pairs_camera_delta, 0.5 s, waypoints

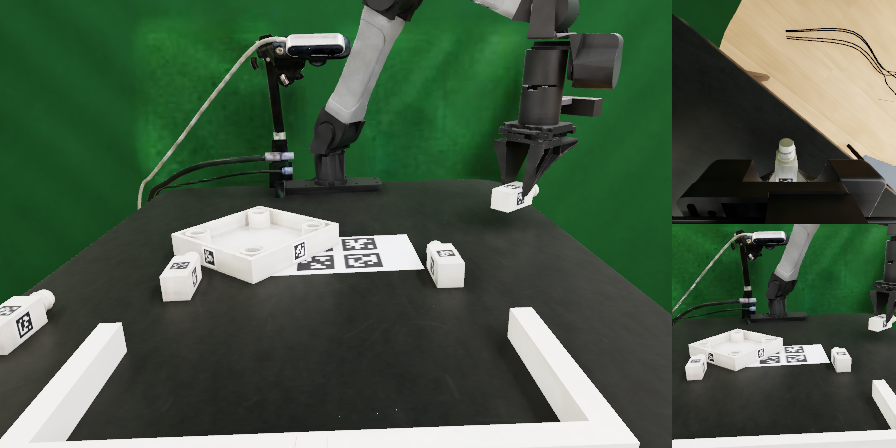R 267 -56 748, 1 94 33, 63 25 -74, 26. Camera 251, -3 -95 -31

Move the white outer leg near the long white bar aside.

position x=+4 y=+23 z=+1 rotation rx=-0.2 ry=-3.2 rz=-1.7 grip=-12
